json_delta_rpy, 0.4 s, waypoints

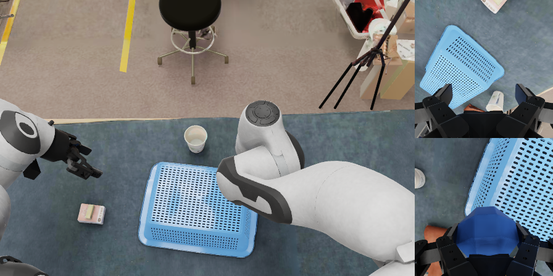R 416 -74 158, 0 0 -100, -26 97 0, 69. L 412 334 237, 0 -50 -86, 81 51 -30, 85. Camera 42 30 1137, 44 1 -90, 0 -100 -1

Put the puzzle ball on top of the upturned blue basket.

{"right": {"position": {"x": -42.7, "y": 94.1, "z": 9.2}, "rotation": {"roll": -0.1, "pitch": -0.1, "yaw": 9.4}, "grip": 0.34}, "left": {"position": {"x": -0.2, "y": 0.1, "z": -0.1}}}
